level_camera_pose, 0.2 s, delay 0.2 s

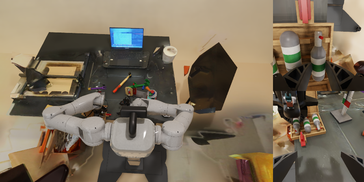R -136 1164 504, -72 67 21, 28 0 96, 85. L -333 1232 463, -19 97 -14, -3 -15 -99, 31. Camera 1261, 1 86 50, 100 -1 0
R466791376428567521528500596085 L417808366481597486497485401031

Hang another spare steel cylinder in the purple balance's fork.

R466791376429567521528500596086 L418800367481597487497486401030
